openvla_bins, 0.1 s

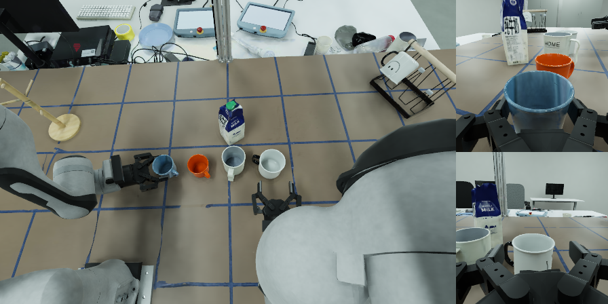R 150 101 675, 6 -87 49, 99 0 -13, 85. L -236 57 784, 92 -20 34, 34 85 -39, 70. Camera 780, -4 -41 -91

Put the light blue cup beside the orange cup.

128 128 128 128 128 128 255 128 128 128 128 128 128 135
